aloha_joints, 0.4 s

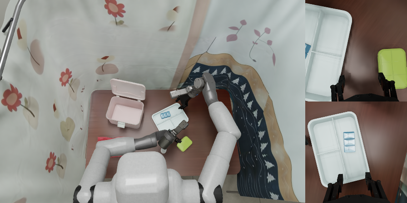R joints 76 31 -96 -40 24 -12 76, 516 -208 129, -12 41 -91, 96 27 0, 46. L joints -45 -1 86 -81 -92 46 53, 331 -183 43, 30 -33 -89, -74 -68 0, 71. Camera 30 -14 1355, 38 -2 -92, -3 -100 1
[-0.790, -0.015, 1.497, -1.418, -1.598, 0.798, 0.929, 0.98, 1.325, 0.533, -1.669, -0.694, 0.425, -0.212, 1.318, 0.63]

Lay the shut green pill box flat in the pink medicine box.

[-0.737, -0.073, 1.533, -1.471, -1.562, 0.731, 1.012, 1.00, 1.326, 0.533, -1.670, -0.694, 0.427, -0.213, 1.317, 0.62]
